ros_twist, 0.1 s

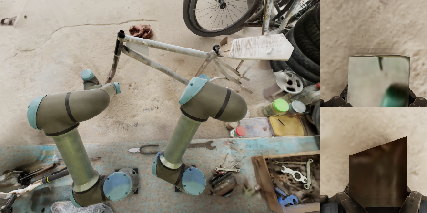R 556 -320 34, 0 0 -100, 18 98 0, 79. L 615 397 32, -1 0 -100, -13 99 0, 86. Camera 70 1 1123, 38 -5 -92, -5 -100 3

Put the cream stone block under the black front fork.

right_twist: {linear: {x: 0.000, y: 0.000, z: 0.000}, angular: {x: 0.00, y: 0.00, z: 0.00}}
right_gripper: {position: 0.039}
left_twist: {linear: {x: 0.002, y: 0.001, z: -0.019}, angular: {x: 0.00, y: 0.00, z: 0.00}}
left_gripper: {position: 0.045}
